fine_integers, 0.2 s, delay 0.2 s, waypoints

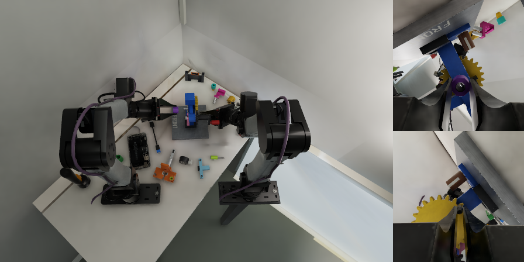R 294 -56 64, 54 71 -45, -63 -1 -78, 8. L 290 65 92, 35 -71 -61, 88 2 48, 24. Camera -192 -8 837, 47 -2 -88, -2 -100 1
29382,-5590,6415,-17000,11226,-853,780,29013,6525,9240,17326,14211,-2541,2356

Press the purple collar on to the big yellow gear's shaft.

29385,-5592,6417,-17009,11167,-734,0,29073,5764,9966,17204,13705,-2763,944
